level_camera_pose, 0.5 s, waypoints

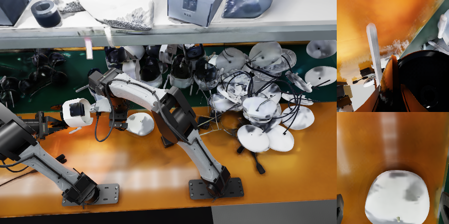R -180 748 414, -2 100 1, 1 -1 100, 98. L -403 728 368, 74 59 34, -17 -32 93, 17. Camera 829, 1 86 51, 100 -1 0
R455687354498600501501499600098 L399682342574559534483468593017

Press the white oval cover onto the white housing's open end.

R457689354502600498503502600098 L399682342574559534483468593000
